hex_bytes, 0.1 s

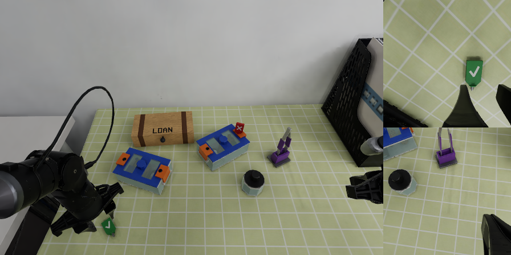R 320 402 210, -6 82 56, 99 0 11, 0. L -227 506 179, 0 100 -1, 77 1 64, 35. Camera 567, -2 74 67, 100 3 0

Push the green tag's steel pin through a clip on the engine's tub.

800800800800800800FFF81C7FF81D7FF7237FEA24
